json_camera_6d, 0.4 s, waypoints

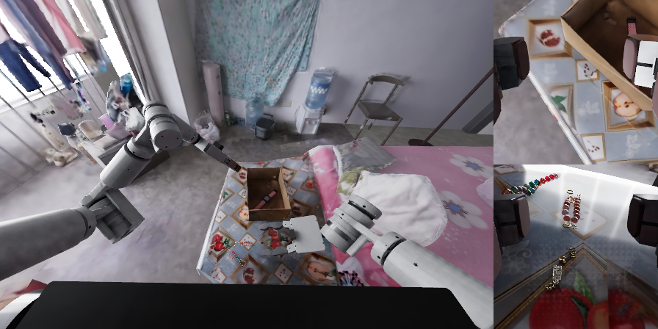R 79 382 814, -94 24 26, -3 -78 62, 101. L -85 -8 833, 36 30 88, 71 52 -47, 102. Base. Camera 894, 0 -71 -70
{"right": {"position": [0.079, 0.382, 0.814], "rotation": [-0.349, -0.572, -0.742, -0.030, -0.785, 0.619], "gripper": 0.101}, "left": {"position": [-0.085, -0.008, 0.833], "rotation": [0.603, -0.797, 0.023, 0.711, 0.524, -0.469], "gripper": 0.102}, "base": [0.000, 0.000, 0.000]}

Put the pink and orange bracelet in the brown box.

{"right": {"position": [0.013, 0.391, 0.813], "rotation": [-0.288, -0.695, -0.658, 0.024, -0.692, 0.721], "gripper": 0.101}, "left": {"position": [-0.085, -0.008, 0.833], "rotation": [0.602, -0.798, 0.024, 0.711, 0.523, -0.469], "gripper": 0.101}, "base": [0.000, 0.000, 0.000]}
